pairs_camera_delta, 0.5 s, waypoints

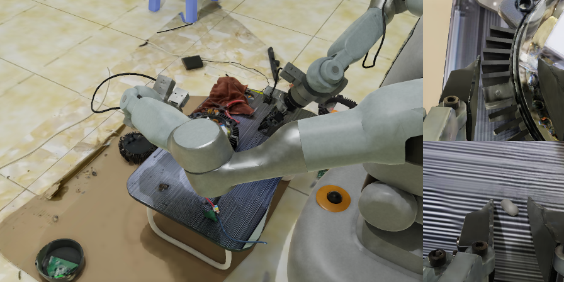R 159 -48 1345, -50 44 75, 40 -65 65, 20. L -71 -56 1295, 33 11 94, 87 36 -35, 35. Camera 938, 1 -70 -71

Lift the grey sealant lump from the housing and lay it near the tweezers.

R: position x=+9 y=-39 z=-44 rotation rx=+0.0 ry=+0.1 rz=+0.4 grip=+1 | L: position x=-6 y=-35 z=-48 rotation rx=-0.1 ry=-0.1 rz=+0.0 grip=+1
